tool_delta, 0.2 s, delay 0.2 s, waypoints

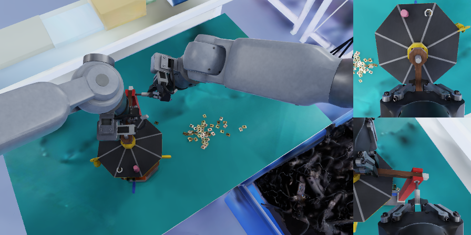R -86 662 415, -51 83 24, -1 -28 96, 12. L -144 672 324, 0 97 23, -100 0 -1, 12. Camera 906, 0 89 45, 100 0 0

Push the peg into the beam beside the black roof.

R503500503502500498488 L499500500500500500488
